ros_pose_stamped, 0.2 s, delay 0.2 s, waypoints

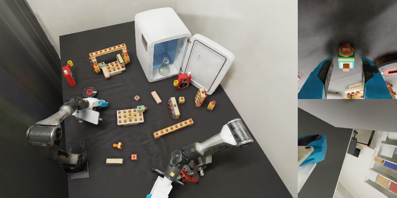R -260 -36 140, -75 50 -43, -42 -87 -27, 0. L 384 231 31, 46 -20 -87, 41 91 1, 57. Camera -191 -45 1030, 51 -3 -86, -3 -100 1
right_pose: {position: {x: -0.2600, y: -0.0362, z: 0.1395}, orientation: {x: -0.836, y: 0.121, z: 0.484, w: 0.229}}
right_gripper: {position: 0.0000}
left_pose: {position: {x: 0.3843, y: 0.2310, z: 0.0306}, orientation: {x: 0.204, y: 0.944, z: -0.052, w: 0.254}}
left_gripper: {position: 0.0567}

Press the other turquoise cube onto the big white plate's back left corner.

right_pose: {position: {x: -0.2599, y: -0.0360, z: 0.1386}, orientation: {x: -0.837, y: 0.115, z: 0.483, w: 0.230}}
left_pose: {position: {x: 0.3840, y: 0.2299, z: 0.0301}, orientation: {x: 0.210, y: 0.943, z: -0.059, w: 0.251}}
left_gripper: {position: 0.0173}
